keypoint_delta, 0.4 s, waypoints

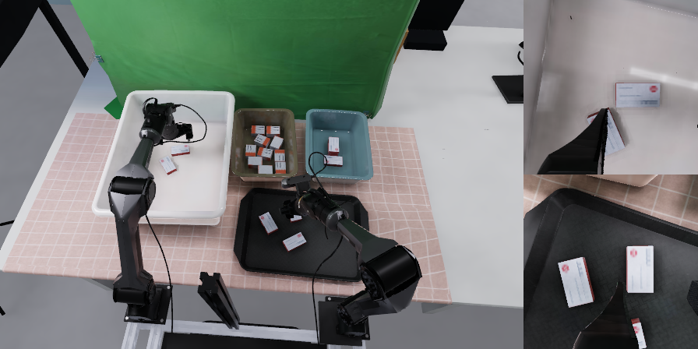R 124 934 430, -10 93 37, 97 0 25, 61. L -303 922 688, -4 96 29, 99 -1 17, 89. Camera 1029, 1 86 51, 100 -1 0

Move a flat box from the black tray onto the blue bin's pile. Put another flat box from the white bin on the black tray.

R494567520504501500496501497 L499575519505503494496503489
